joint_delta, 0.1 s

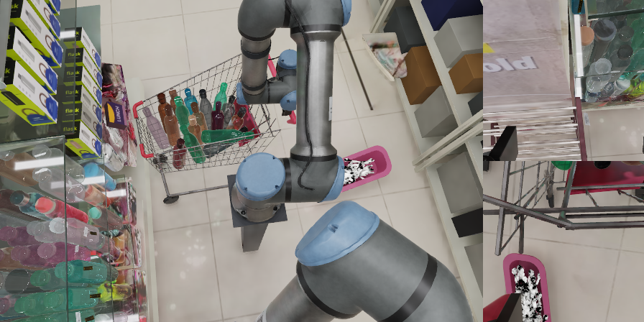R joints -185 -146 -124 -1 90 -107, -177 -689 -238, 0 0 -100, 18 -98 0, 88. L joints -46 -53 -110 -85 71 41, 371 303 436, 48 0 -88, -3 -100 -2, 88. Camera 78 -1 1015, -5 -35 -94, -99 13 0

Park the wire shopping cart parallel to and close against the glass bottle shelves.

R494493507500500494500
